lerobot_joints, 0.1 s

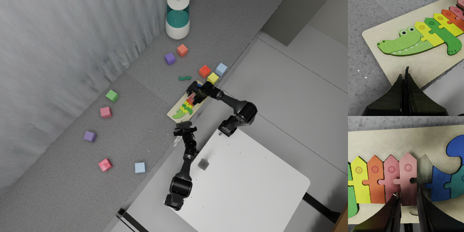R joints -3 80 -52 2 58 3, 261 -306 27, 20 0 -98, -6 -100 -1, 20. L joints -69 104 -60 77 26 -99, 237 -109 17, 63 -45 -63, -61 -79 -5, 0. Camera 80 183 1365, 17 -22 -96, -79 -61 0
{"right_j1.pos": -3.1, "right_j2.pos": 80.2, "right_j3.pos": -52.2, "right_j4.pos": 2.0, "right_j5.pos": 57.6, "right_j6.pos": 3.2, "right_grip.pos": 20, "left_j1.pos": -69.4, "left_j2.pos": 103.6, "left_j3.pos": -60.1, "left_j4.pos": 76.8, "left_j5.pos": 25.9, "left_j6.pos": -98.6, "left_grip.pos": 0}

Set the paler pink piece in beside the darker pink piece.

{"right_j1.pos": -3.1, "right_j2.pos": 80.0, "right_j3.pos": -52.0, "right_j4.pos": 1.8, "right_j5.pos": 57.6, "right_j6.pos": 3.2, "right_grip.pos": 15, "left_j1.pos": -69.5, "left_j2.pos": 103.9, "left_j3.pos": -60.4, "left_j4.pos": 75.2, "left_j5.pos": 26.4, "left_j6.pos": -97.3, "left_grip.pos": 0}
